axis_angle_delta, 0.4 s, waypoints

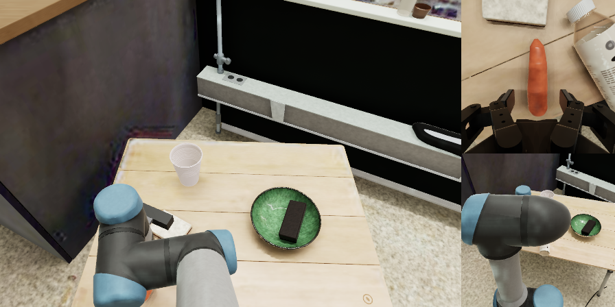R 428 200 88, 0 1 -100, -44 -90 0, 59. Camera 145 27 822, 66 -4 -75, -4 -100 2

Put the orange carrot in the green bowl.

position: -0.3 0.0 -6.4; rotation: 0.00 -0.02 1.00 0.6; gripper: 5.9
